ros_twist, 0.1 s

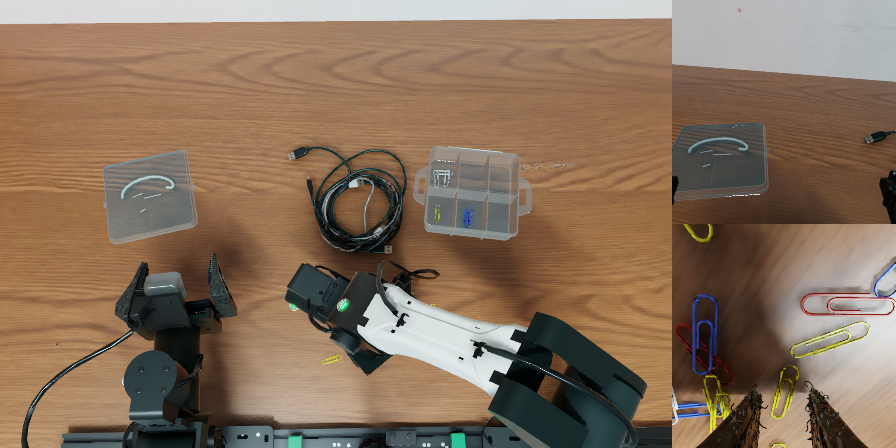R 160 22 22, -1 0 -100, -78 -62 1, 17. L 240 270 166, 99 11 -13, 12 -99 2, 86. Camera 41 30 897, 34 3 -94, 1 -100 -3

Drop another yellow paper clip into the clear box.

right_twist: {linear: {x: 0.001, y: 0.003, z: -0.019}, angular: {x: 0.00, y: 0.00, z: 0.00}}
right_gripper: {position: 0.018}
left_twist: {linear: {x: 0.000, y: 0.000, z: 0.000}, angular: {x: 0.00, y: 0.00, z: 0.00}}
left_gripper: {position: 0.086}
